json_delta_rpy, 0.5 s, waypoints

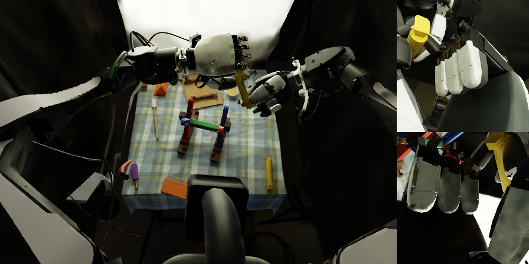R 380 -91 242, -20 90 40, -24 -44 87, 14, tips 45 92 66, 46 52 71, 24 75 6, 38 73 -9, 50 73 -26. L 426 -68 266, -29 -61 -74, -1 -77 64, 16, tips 39 -93 70, 39 -50 72, 23 -73 11, 38 -73 -4, 48 -73 -18. Camera -12 25 755, 50 1 -86, 3 -100 1

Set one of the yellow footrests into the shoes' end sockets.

{"right": {"position": {"x": -0.6, "y": 0.0, "z": -0.2}, "rotation": {"roll": 0.2, "pitch": 0.1, "yaw": 0.0}, "grip": 0.37, "thumb": {"thumb_x": -0.1, "thumb_y": 7.1, "thumb_z": 1.9}, "index": {"index_x": 0.3, "index_y": -5.3, "index_z": 1.8}}, "left": {"position": {"x": -2.4, "y": 0.4, "z": -0.1}, "rotation": {"roll": 0.0, "pitch": 0.0, "yaw": -0.7}, "grip": 0.00, "thumb": {"thumb_x": 0.0, "thumb_y": -0.1, "thumb_z": 0.0}, "index": {"index_x": 0.0, "index_y": 0.7, "index_z": 0.3}, "middle": {"middle_x": 0.1, "middle_y": 0.0, "middle_z": 0.1}}}
